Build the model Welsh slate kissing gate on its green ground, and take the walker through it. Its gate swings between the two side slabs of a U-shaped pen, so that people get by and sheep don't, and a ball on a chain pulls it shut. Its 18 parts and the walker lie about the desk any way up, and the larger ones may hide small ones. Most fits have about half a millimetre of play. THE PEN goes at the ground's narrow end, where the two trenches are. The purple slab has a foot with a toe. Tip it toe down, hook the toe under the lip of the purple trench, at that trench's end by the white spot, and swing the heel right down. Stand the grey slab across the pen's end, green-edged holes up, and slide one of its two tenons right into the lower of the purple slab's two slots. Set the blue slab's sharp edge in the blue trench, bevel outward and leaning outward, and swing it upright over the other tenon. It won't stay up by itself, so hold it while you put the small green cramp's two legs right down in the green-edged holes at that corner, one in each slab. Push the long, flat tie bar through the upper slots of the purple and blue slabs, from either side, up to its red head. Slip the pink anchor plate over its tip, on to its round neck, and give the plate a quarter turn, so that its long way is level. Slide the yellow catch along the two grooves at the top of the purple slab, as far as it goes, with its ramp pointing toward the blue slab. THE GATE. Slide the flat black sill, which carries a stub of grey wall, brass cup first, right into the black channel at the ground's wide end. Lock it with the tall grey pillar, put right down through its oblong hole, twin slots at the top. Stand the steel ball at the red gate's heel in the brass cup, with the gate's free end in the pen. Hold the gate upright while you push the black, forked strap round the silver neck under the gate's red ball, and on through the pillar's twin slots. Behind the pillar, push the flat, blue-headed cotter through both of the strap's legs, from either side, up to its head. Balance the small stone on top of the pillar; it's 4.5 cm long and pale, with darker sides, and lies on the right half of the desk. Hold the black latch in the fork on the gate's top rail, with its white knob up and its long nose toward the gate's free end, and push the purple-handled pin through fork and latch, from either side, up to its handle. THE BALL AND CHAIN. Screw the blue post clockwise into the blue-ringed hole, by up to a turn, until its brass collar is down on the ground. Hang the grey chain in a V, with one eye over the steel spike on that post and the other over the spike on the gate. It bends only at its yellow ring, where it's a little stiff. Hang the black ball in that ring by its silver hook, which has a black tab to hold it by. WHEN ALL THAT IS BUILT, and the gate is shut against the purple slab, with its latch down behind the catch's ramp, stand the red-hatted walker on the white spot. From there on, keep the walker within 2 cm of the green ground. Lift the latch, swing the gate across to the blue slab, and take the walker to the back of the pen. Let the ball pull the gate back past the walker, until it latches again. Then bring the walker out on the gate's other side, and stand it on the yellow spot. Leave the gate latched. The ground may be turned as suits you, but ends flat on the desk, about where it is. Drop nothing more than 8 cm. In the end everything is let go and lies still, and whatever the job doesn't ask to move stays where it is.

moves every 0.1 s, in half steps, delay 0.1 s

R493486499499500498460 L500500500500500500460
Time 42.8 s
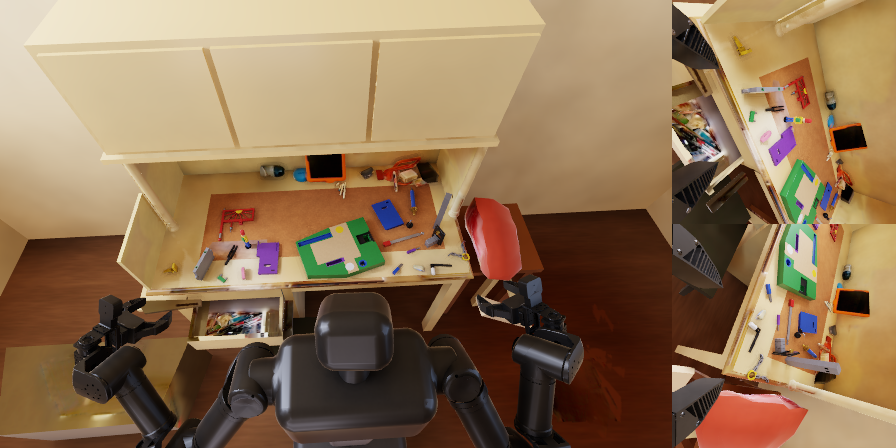C556 R609759365466559573591500542095e604761258 L363759356535557575591499458094e397764264

R486472498496502497460 L500500500500500500460
R478472505496502493460 L500500500500500500460
R472482512495502491460 L500500500500500500460e492476472
R465494516495502491460 L521498518496500502460e485468472
R462498518495502491460e538482534 L539500532491500505460
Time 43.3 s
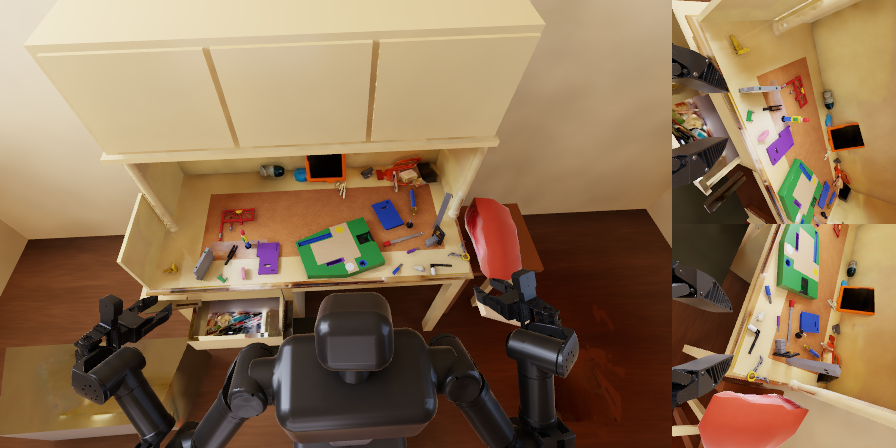C556 R605755366470563571592499540044e610759263 L363759357535556575591499459045e396763263

R462500518495500494463e549450513 L558502551491502505461
R473498514494502492477 L560510554493502504474
R476502515494504492491e549430504 L563512555493502504488
R473504514494504492500e546438514 L562516553492502502500e477488525
R472506515494504492500 L564516557491504505500
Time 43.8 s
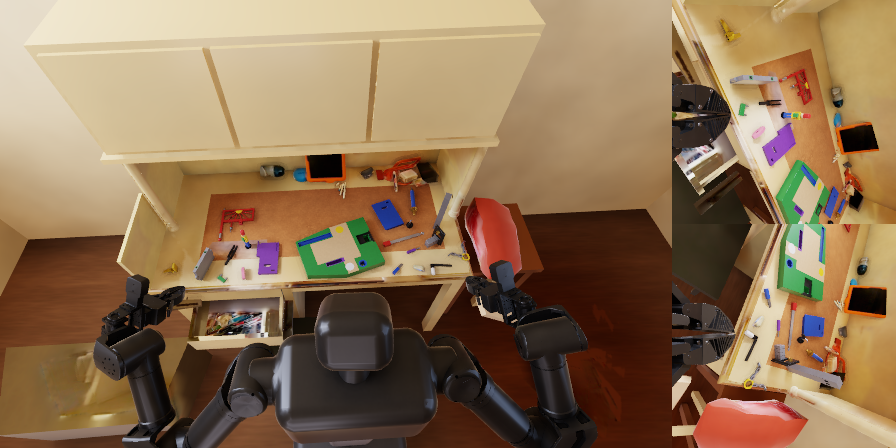C556 R595756370474568569592495539000e620748267 L375760369532563571592499460000e392760266

R473508517493504495500 L566520558491504505500
R470514516493502495500e532418497 L574522563490504503500
R469518514492502493500e530414500 L574524565490502503500
R468520512491502491500 L576524568489502506500
R467518515492502493500 L580526567488504504500
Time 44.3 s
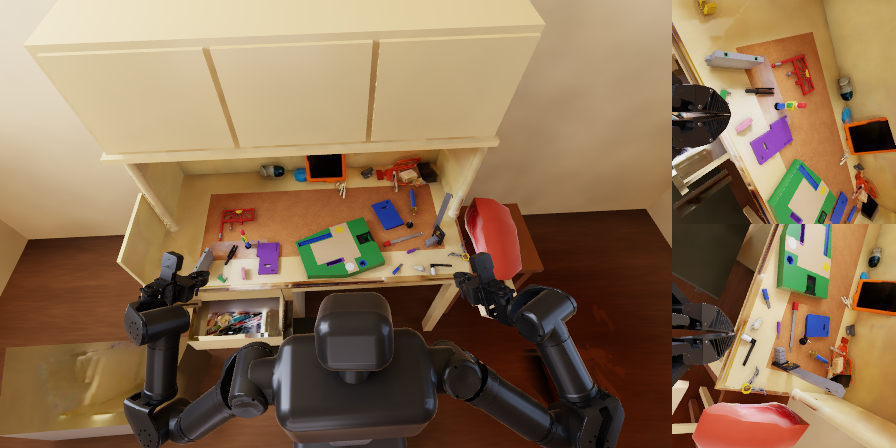C556 R589758375480572567593492537000e628732269 L389765383529569566592499460000e387758277

R467518515492502493500 L575524562490504503500
R464520514490502494500 L568522557491504505500
R460520519490502494500 L550520548491500505500e463436551
R459522521492502493500 L549520547490498503500e473446557
R460524519492502493500 L548520545490500503500e487462561
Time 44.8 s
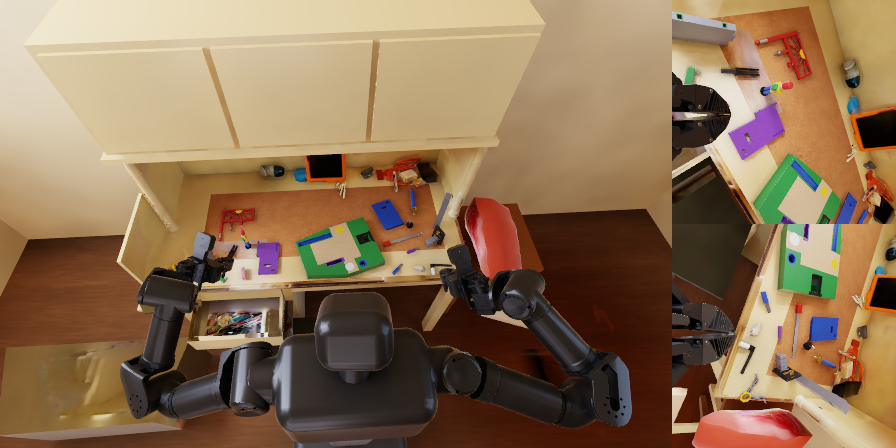C556 R579762380487577562593488534000e634719284 L406771398527575560591500459000e380750295

R461524516492502493500 L544518540492500502500
R460524519491502491500 L541516535494500501500
R458524520491502491500 L540516533494502501500
R458526520492502493500 L539516532494502501500e504482547
R458526520490504494500 L541518531492500502500e507484548
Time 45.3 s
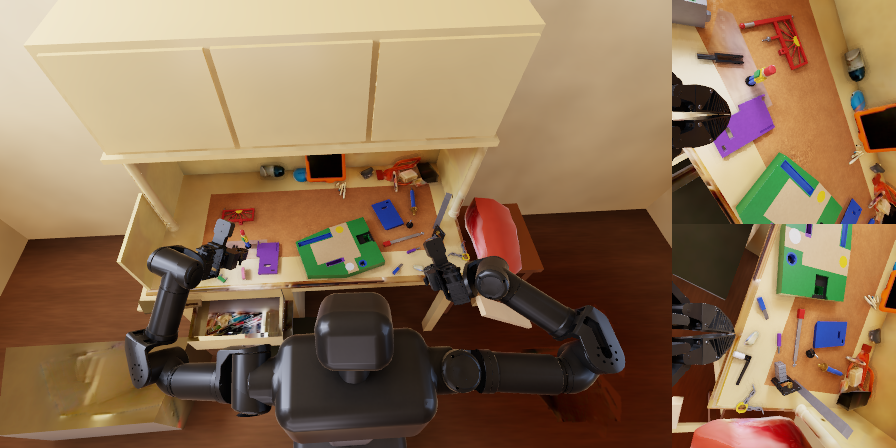C556 R569767385494582558593483533000e635712304 L415774409525579556591500459000e380745310

R457528522489504492500 L545522539493500504500
R457528525491502491500 L556524547490502503500
R449536527490504489500 L577532561488502502500e542486593
R441542531489504488500 L584536578487500505500
R431554536486504487500 L594544584485502506500
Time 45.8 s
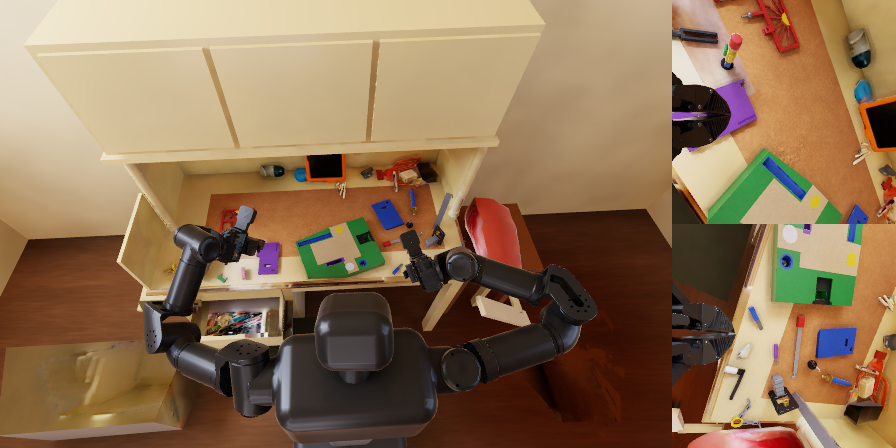C556 R557773392503586551593478531000e628708328 L429780422522584550591500459000e388742328

R428560544485506485500 L595546583485502506500
R428570544485506485500 L587544576487500505500
R433576544486506487500 L581544568487500505500e581460577
R456570532490504489500e420494567 L558542551490500503500e557460554
R478560523495504494500e446488539 L535538536493500504500
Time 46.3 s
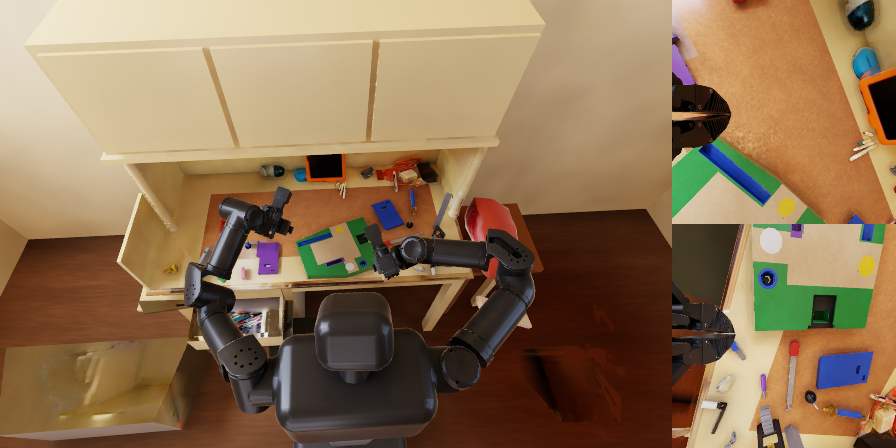C556 R539789402515590540591472530000e607709355 L450790443519589541591500458000e408737352

R498530514 L514526513
R503510505 L509512500
L502506495
L502508495
L502508495
L503508494
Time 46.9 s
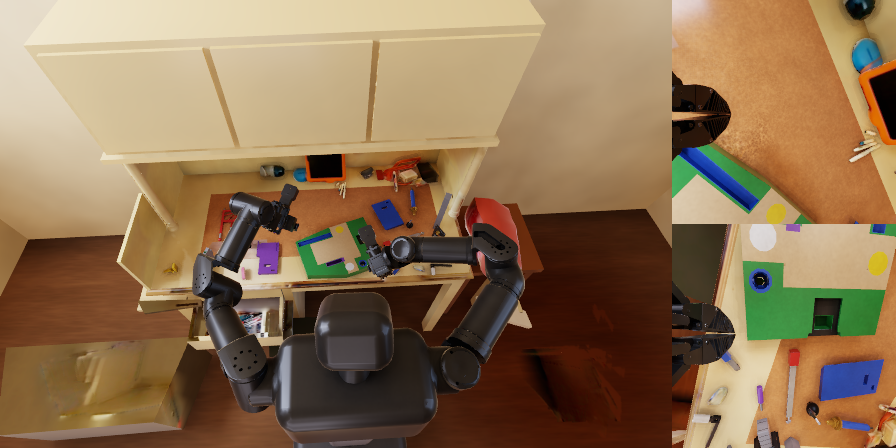C556 R538795404517591539591470529000e601708360 L453794446518590539591500458000e413734356

L500506496
L501504497
hold
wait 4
R500522500 L500522500
R500546500 L500544500
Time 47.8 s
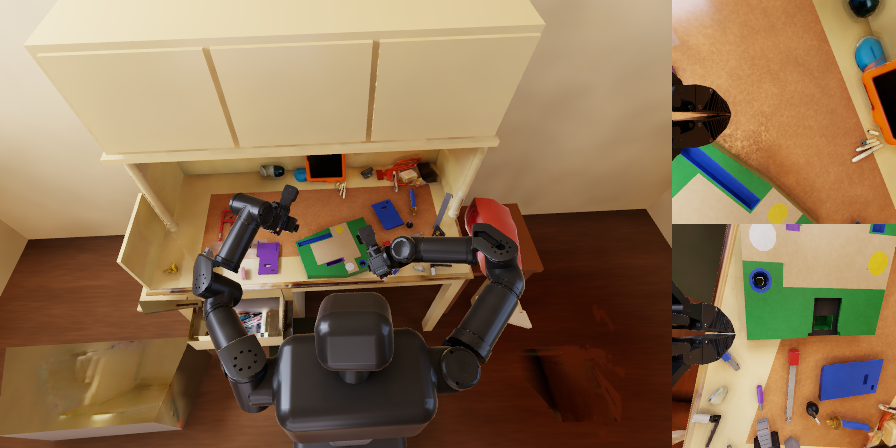C556 R538795405517590539591470529000e601708360 L454795446518590539591500458000e413735356

R501562493 L498562496
R501560493 L498562496
R498536501e485502510 L500538491
R497514506e482488509 L503514485
R497498515 L506500486e486492494
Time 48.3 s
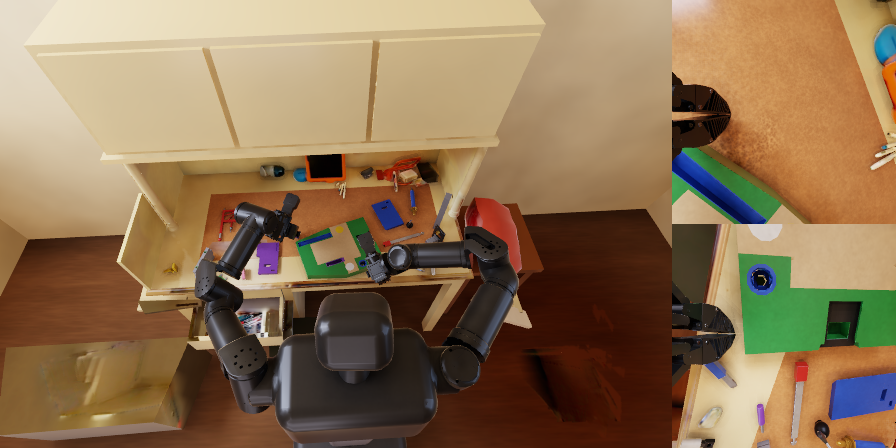C556 R537806404517591538591471529000e599713361 L454806446518591538591499459000e413739354

R497500515 L508498485e484488495
R499502521 L493500481
R502500526 L492502475
R505496536 L490504472
R506494537 L491506469
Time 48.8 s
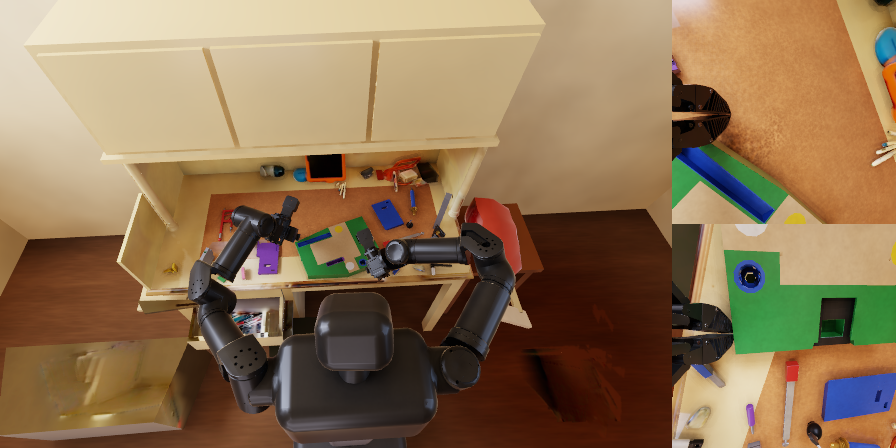C556 R537807409517591538591470530000e596711363 L453805442518590540591500459000e408739351

R506496537 L493508465
R503496537 L494510463e473496483
R503496537 L496512462e473492483
R502496538 L494512463
R501494536 L498512462
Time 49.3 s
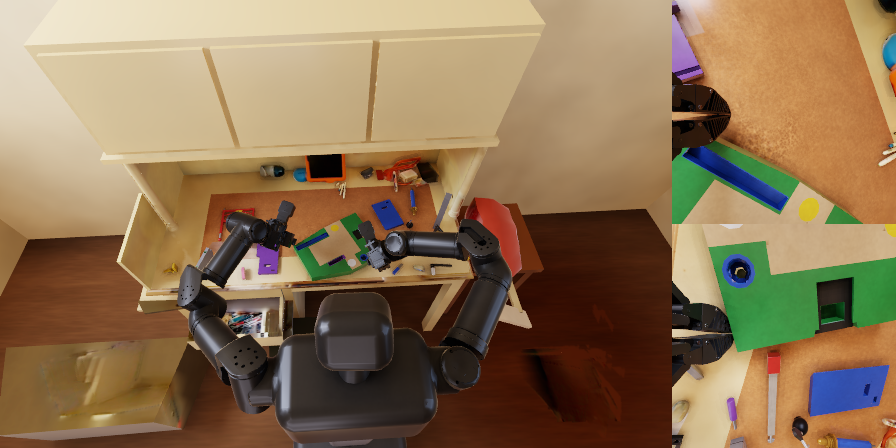C556 R539807417517591538591470529000e593710364 L450804436518590541592500460000e402739347

R499494537 L500512462
R499496537 L502512461
R499496537 L503512458
R498494535 L506512459
R496494536 L511506465e481494485
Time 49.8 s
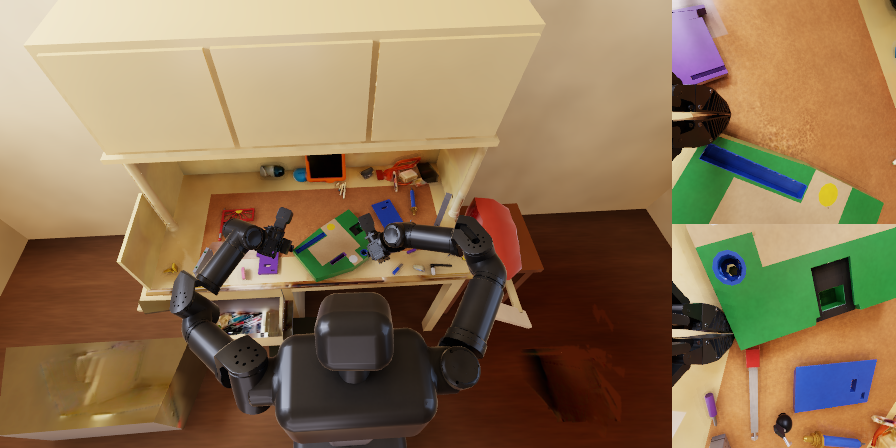C556 R539807425518591538591470529000e590710366 L448805429517590540592501460000e397740343

R494494537 L512504467e482492487
R492496536 L511506465
R494496523 L513506473
R494496510 L513506482
R495498503 L514506488
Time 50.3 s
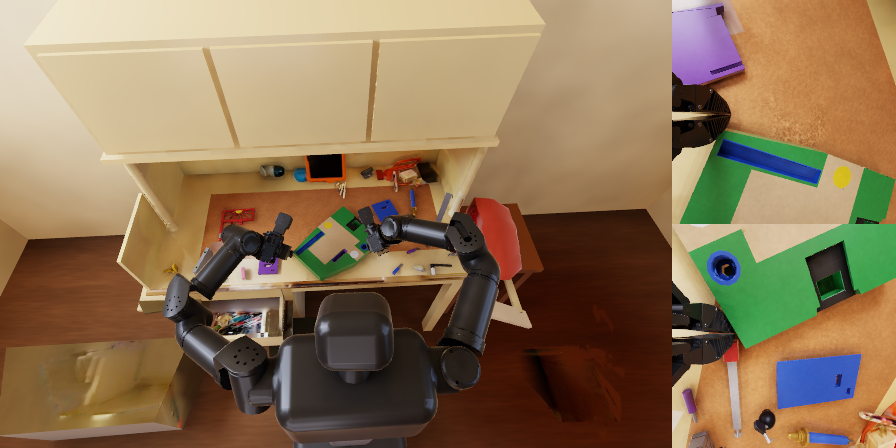C556 R539807431518591538591470529000e586710367 L448805424516590540592501460000e394739339

R495498503 L512506489
R494498501 L512506489
R494498501 L512506489
R494498501 L512504489
R496498500 L512504489
R496498500 L513506491
R496498500 L513506491
R496498500 L513506491
R496498500 L513506491
L513506491
L511506492
L513504491
R496500502 L516504487
R495500503 L519506485
R495500503 L523506483
R496500500 L527506482
R496502500 L527506482
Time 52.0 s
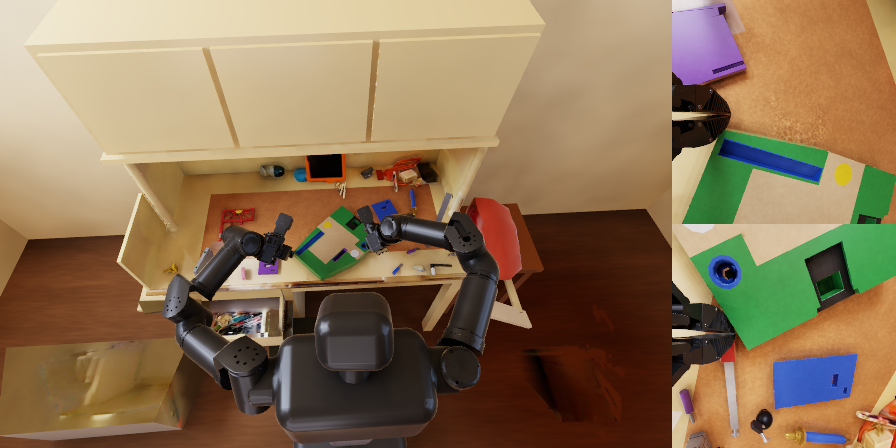C556 R538806432518590539591470529000e585710368 L448805424515590541592502460000e394739339

L527506482496504497500
L524506485496504497500
L522508486496504497500
L522508486495504496500
L522508486495504496500
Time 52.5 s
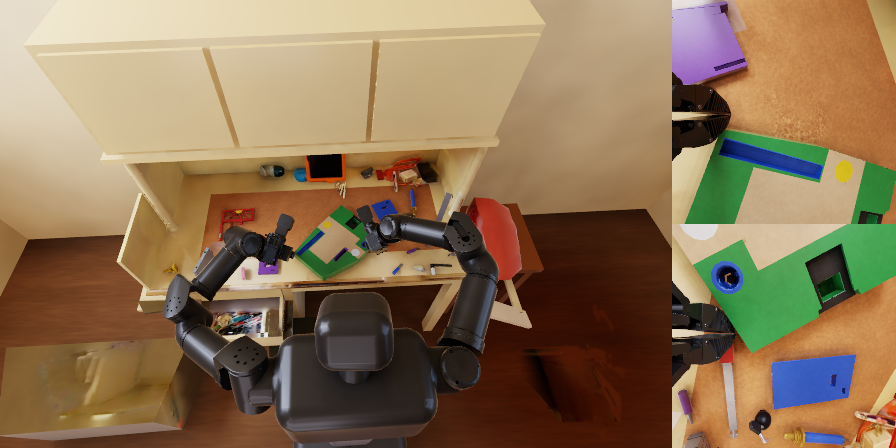C556 R538806433518590539591470529000e585710368 L449805423515590541592502461000e394739339

L522508486495504496500
L522508486495504496500
L522508486495504496500
L522508486496504497500
L522508486496504497500
L522508486495506496500
L522508486497506495500
L522506486497504495500
L519506488
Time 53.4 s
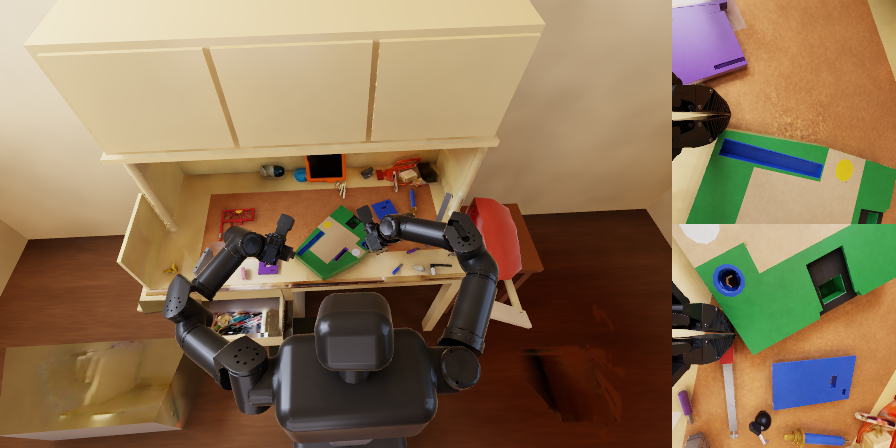C556 R538806432518590539591470529000e585710368 L449805423515590540592502460000e394739339

L519506488496504497500
L519506488496504497500
L519506488496504497500
L519506488496504497500
L519506488496504497500
L519506488496504497500
L519506488496504497500
L519506488496504497500
L519506488496504497500
R506496495 L504500498497502499500
R512492489 L487492509500500500500
R517472489 L485472510
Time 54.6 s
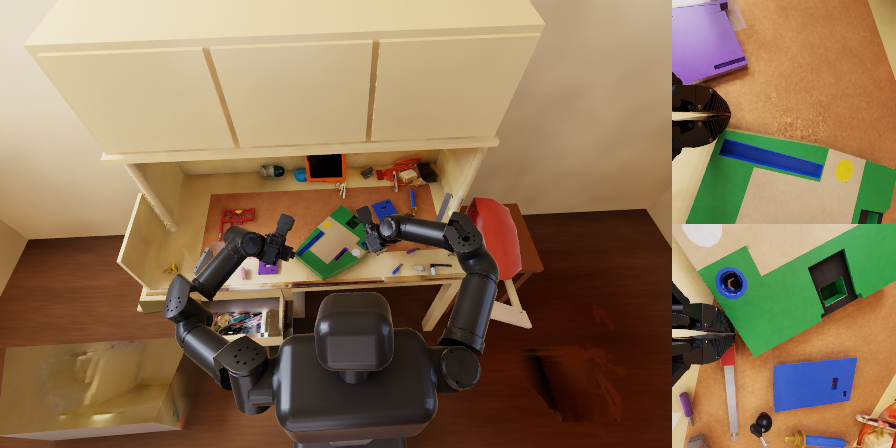C556 R538806431517591539591470529000e585709368 L449805423516590540592502460000e394739339

R515452494 L485452510
R509444500 L488442511
R506446503 L489442510
R506468503 L491466509
R506486503 L491484509
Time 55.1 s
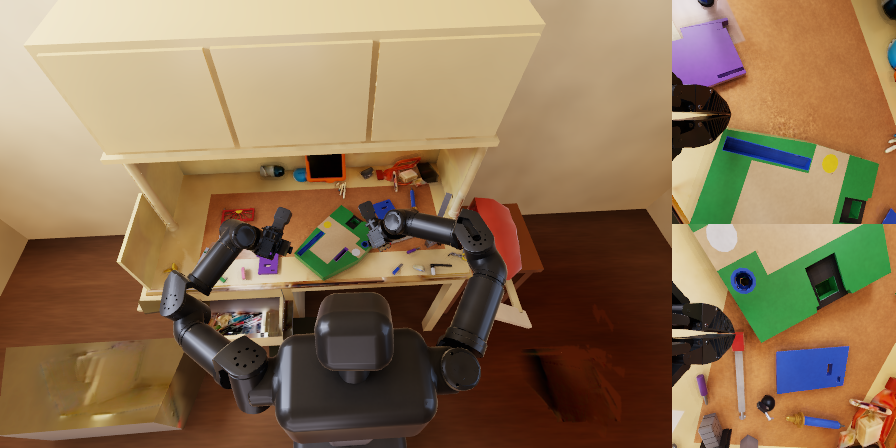C556 R539797430517591538591471529000e588704366 L448796423516591539592501460000e393735340

R507498501 L493496504
R508500498 L495498503
R504500500 L495498503
L493498504
L495498503
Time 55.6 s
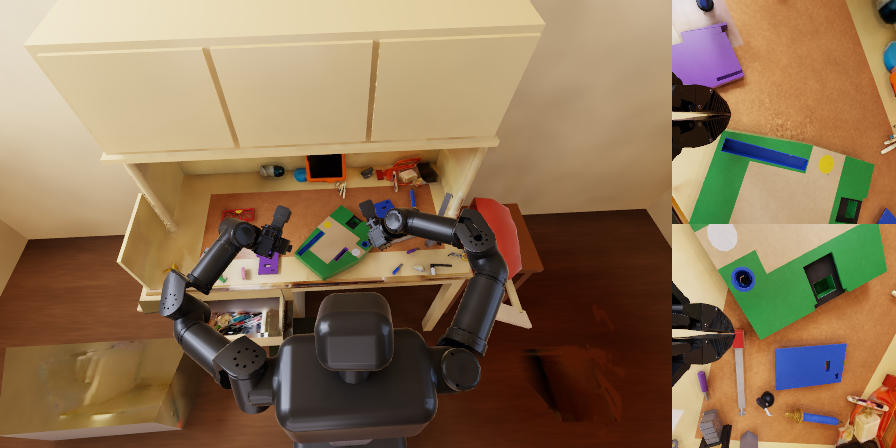C556 R539795430517591539591470529000e589704366 L448794424516590540592501460000e393735341

L497498504
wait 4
L509476504503498492500
L520452508506494486500
L531448533513494477500
L537462553518496475500
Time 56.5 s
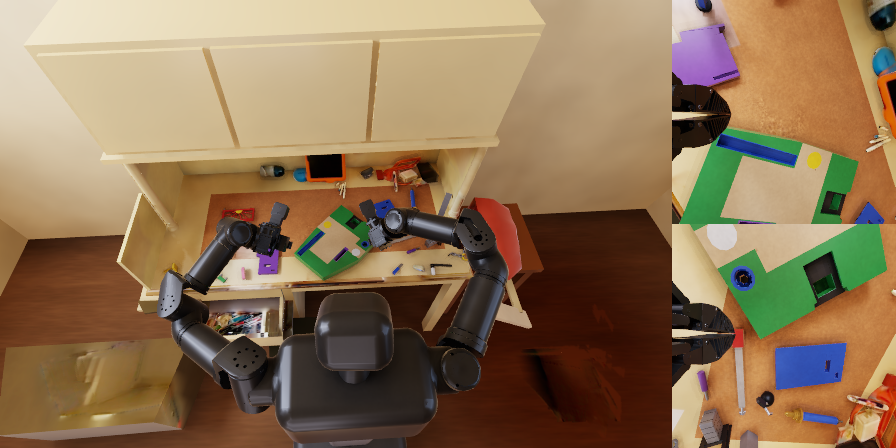C556 R540795430517591539591470529000e589703366 L450788426521588543593497463000e392734340

R499486507499496503500 L537478562519500476500
R496474513498490505500 L540484563520506478500
R492472529500484509500 L538488564520510483500
R493478538499480512500 L533492564520514487500
R494484541498478513500 L539498561521520489500
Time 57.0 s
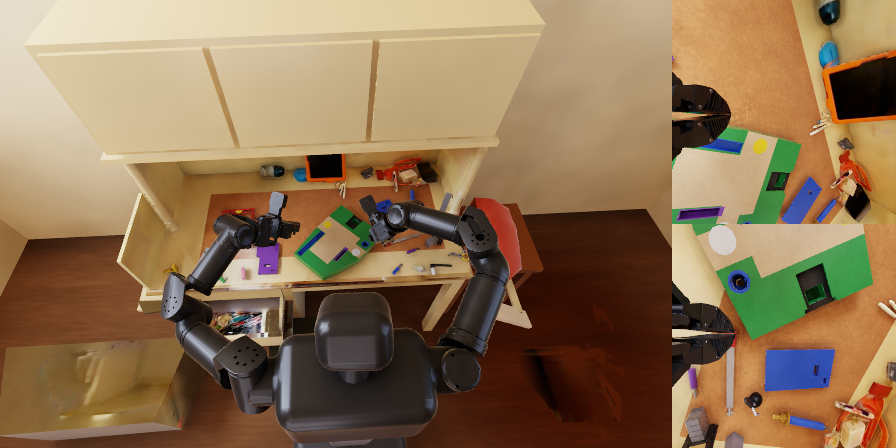C556 R538792434510592539589475538000e589701365 L459782443538573557589487457000e394737341

R494486544497478515500 L539504561520522492500
R489490548497476515500 L539510554519526497500
R491492552497474515500 L539514549518528500500
R489498553497472515500 L536522542513526500500e535514524
R492502554497472515500 L532528535512522501500e539516523
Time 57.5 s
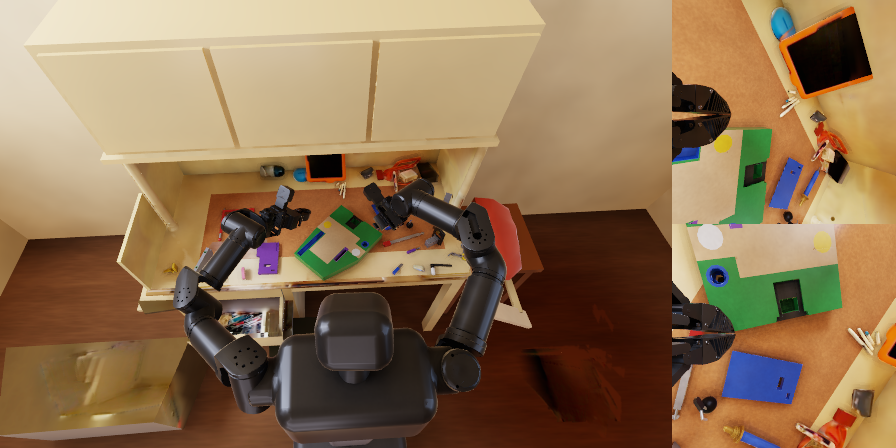C556 R536789446488593536580488559000e586701366 L469783457554560558576493436000e401739346

R490512550497474515500 L528532528510520502500
R494516548497476515500 L525538523506518503500
R495528539497480511500 L520540521504514503500
R499534532497486508500 L519540519503510501500
R498526514497492504500 L507526510
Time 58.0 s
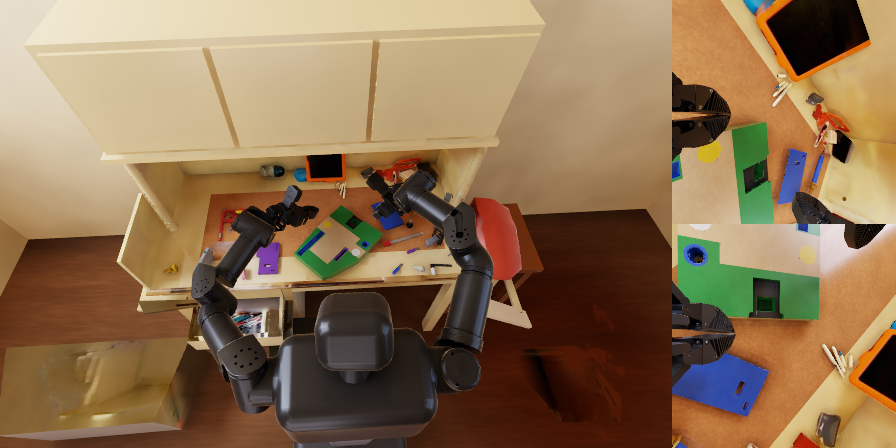C556 R533792458469590529566499575000e579704369 L475791464563557553565499424000e409741351

R505512504 L503510501
hold
hold
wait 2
R499524498 L500524500
R499548498 L500546500
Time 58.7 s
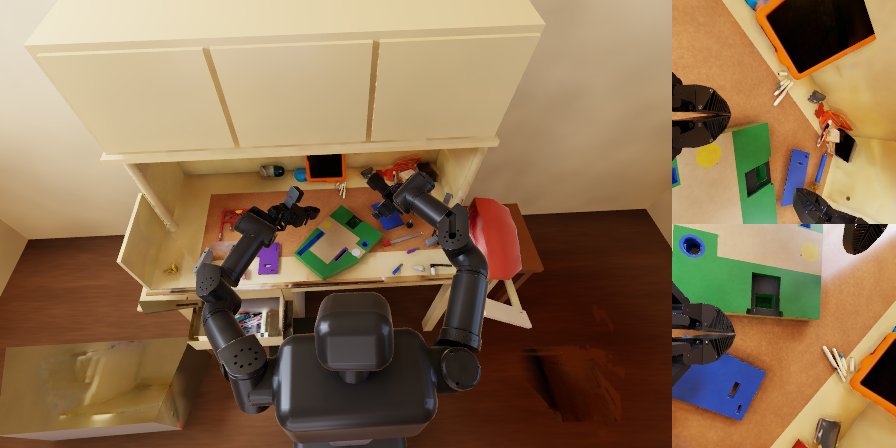C556 R533794459467590528564500577000e576707370 L476793465563557553564500423000e412742352

R501562497 L502564495
R502560499 L503564496
R497536495 L506540495
R494516488 L510518488
R489500488 L512500489
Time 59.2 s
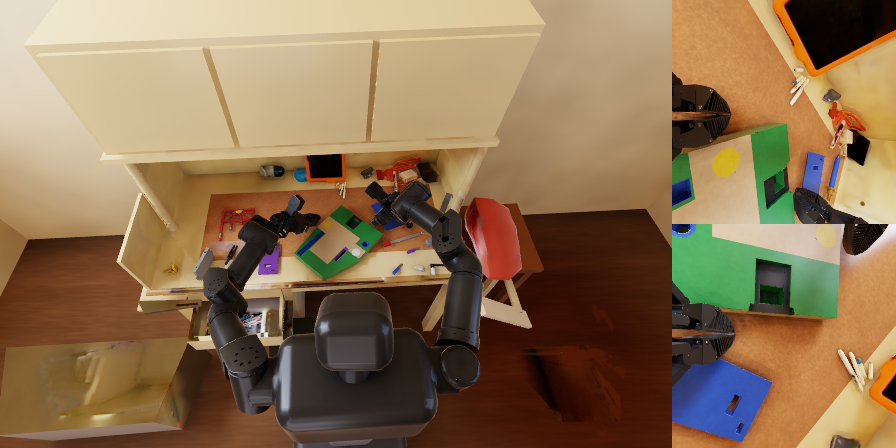C556 R532806458468591527564500577000e575713371 L476805464563557552564499423000e415746352

R490498489 L512500489
R491498482 L506500481
R491500473498498501500 L501500472500498500500
R490500467496496502500 L504502464500498500500
R488504464496494502500 L509502461
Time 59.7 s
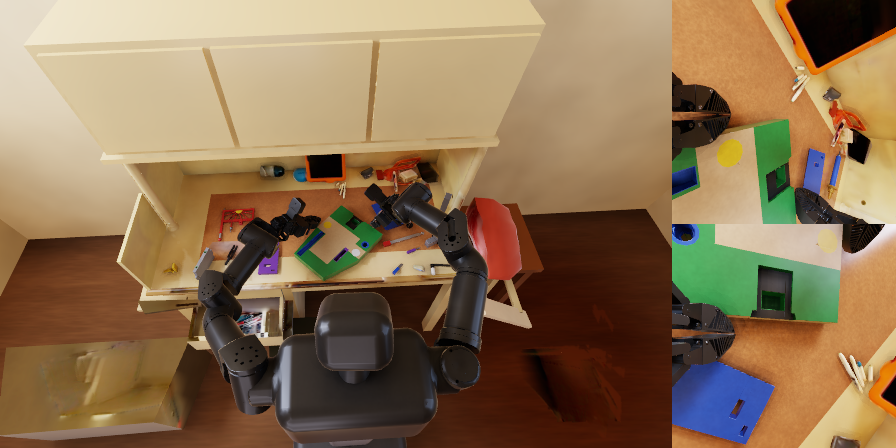C556 R532805456468590529564498576000e578712370 L476804461561557554566501425000e411747349

R490504472 L515504472e489516483
R489504483 L516504483e500514491
R490504489 L515504490
R490506489e504510498 L515504490
R490506489 L515504490
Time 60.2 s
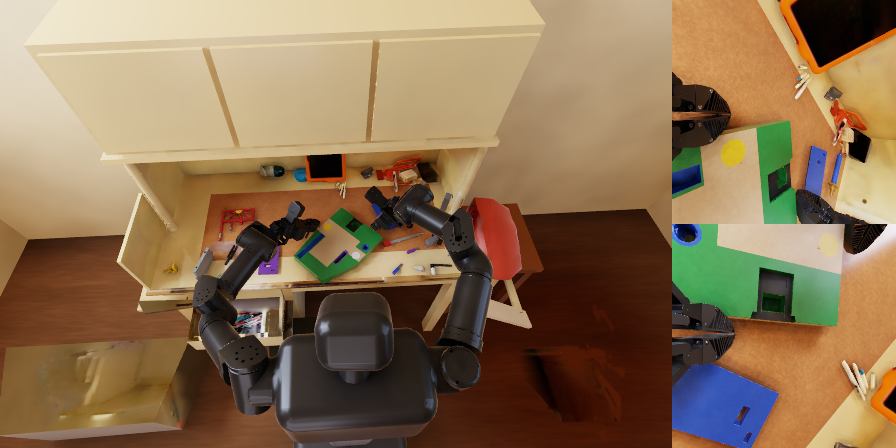C556 R532805453468591528563498578000e581711369 L475804458561557555567501425000e408749346

R490504489 L516504492
R490504489 L516504492
R490506489 L515504490
R491506491 L513504491
R491506491 L514504493
R491506491 L514504493
R491506491 L513504491
R491506491 L513504491
R501500502 L501498502499500498500
R511494512500500500500 L488492511500500500500
R512472514 L486472512
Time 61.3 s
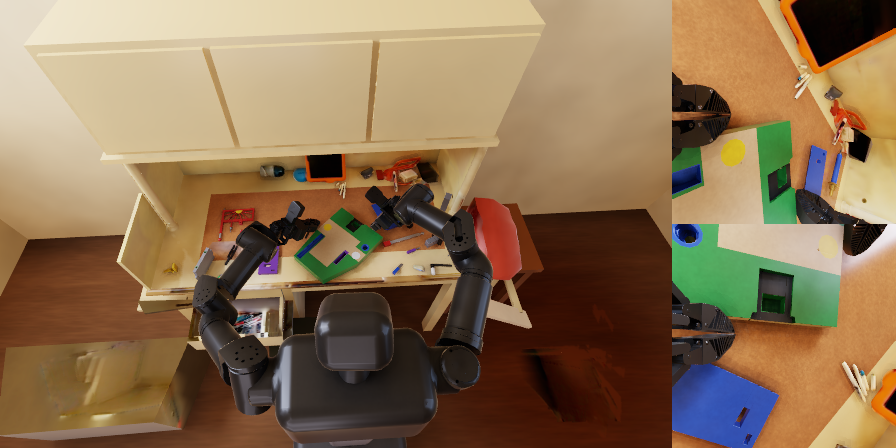C556 R532805453467590527563500578000e581711369 L476804458561557554566500425000e408749346

R515454515 L485450515
R509442513 L491440509
R506444508 L495440507
R505464504 L497462506
R505484504 L495482507
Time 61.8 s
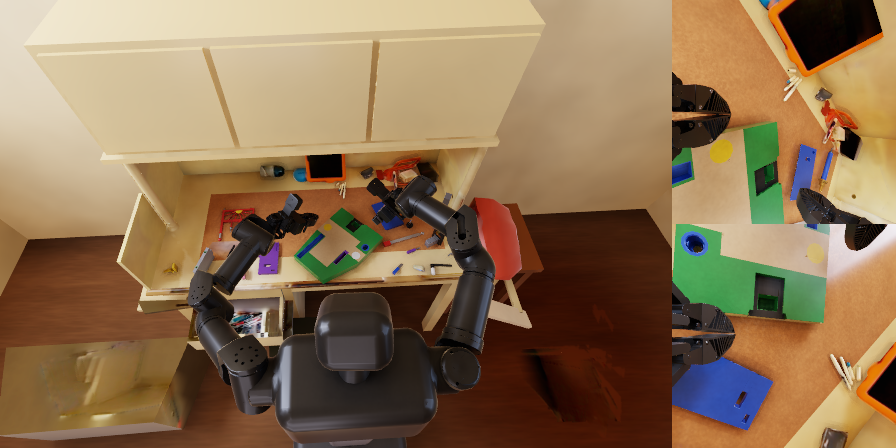C556 R533795455467591527563499578000e581706369 L475794459562557554566500425000e406745347

R505498502 L493496504
R505498502 L493498504
L493498504
L496498502
L496498502
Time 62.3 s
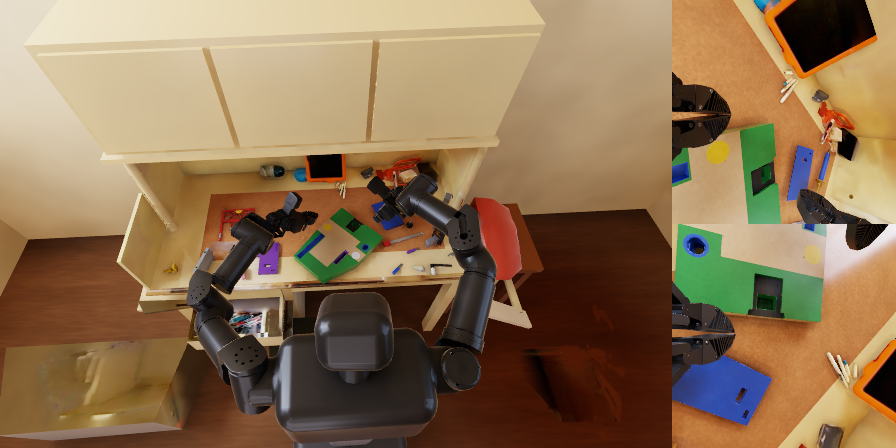C556 R534794455467590528563499578000e582706368 L474793459561557554566501425000e406744347

hold
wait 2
L488480490496496502540
L475460479491492505540
L466450473488488506540
L465458467484486508540
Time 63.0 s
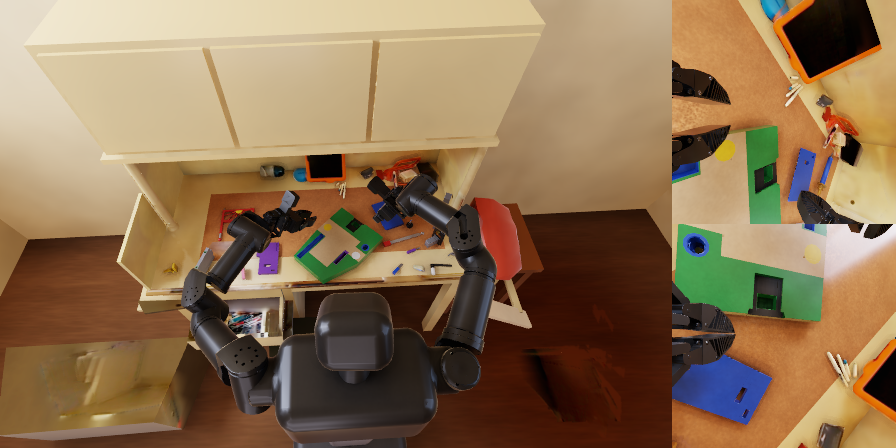C556 R534794455468590528563499578000e582706368 L470789456557562554570498428029e403742346

L463470463480484510540
L461474464480482508540
L465480467481482507535
L466486470484482508523
L469488471482484509512
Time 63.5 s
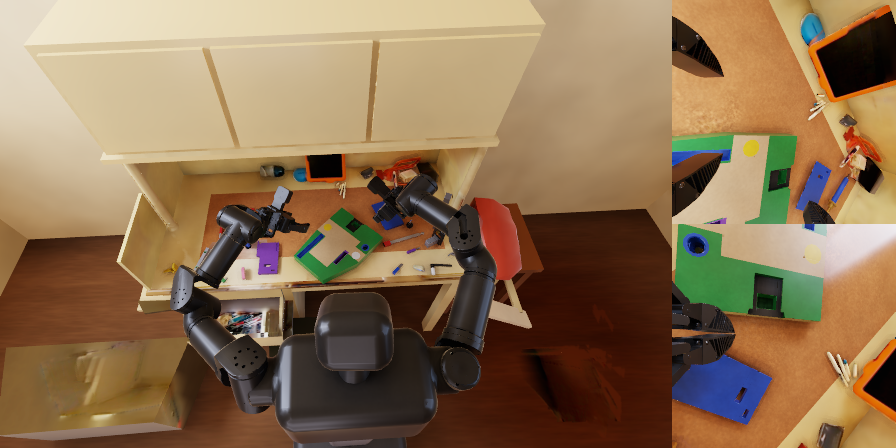C556 R534794455468590528563499578000e582706368 L460784447543575550581492441086e399736346

L470490473481484507500
L470492473481484507500
L467496472481482507500
L466496470480482508500
L463500468478480509500
